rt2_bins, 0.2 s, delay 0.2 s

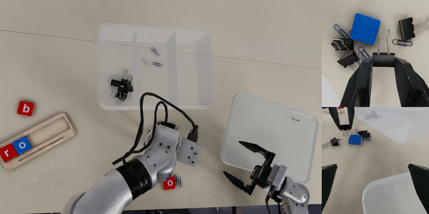R 242 -148 56, 51 84 -20, 85 -52 1, 82. L 276 41 33, -8 -23 -97, -94 34 -1, 24. Camera 293 208 700, 11 -25 -96, 0 -97 25

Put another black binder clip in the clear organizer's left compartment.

0 128 128 128 128 128 128 0 131 132 134 128 128 128 255
